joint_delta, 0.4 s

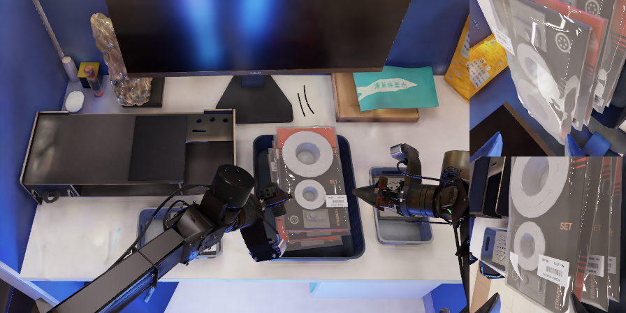R joints -22 86 70 -51 -51 -5, 354 -291 200, 48 65 -59, 10 -71 -70, 48. L joints -44 109 92 -18 7 129, 364 -117 202, 42 -69 -58, 17 69 -70, 45. Camera -7 3 1005, 51 -5 -86, -11 -99 0

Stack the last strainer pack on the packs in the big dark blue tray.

R474473508444508462501 L493462479471476488501
